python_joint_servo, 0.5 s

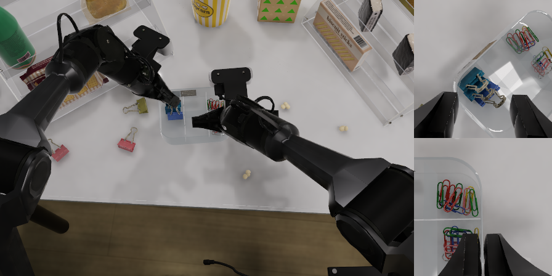R joints 41 114 -76 -26 34 58, 363 -32 44, 42 4 -91, 11 -99 1, 2. L joints -16 119 -88 -28 58 34, 396 106 77, 9 -44 -89, -62 -73 30, 41. Camera 7 6 850, 36 1 -93, 4 -100 0
right.servo_j([0.715, 1.991, -1.326, -0.457, 0.595, 1.005])
right.gripper.move(0.002)
left.servo_j([-0.273, 2.082, -1.537, -0.492, 1.019, 0.591])
left.gripper.move(0.041)

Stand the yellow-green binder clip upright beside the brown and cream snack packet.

right.gripper.move(0.000)
left.servo_j([-0.264, 2.080, -1.559, -0.447, 1.037, 0.125])
left.gripper.move(0.042)
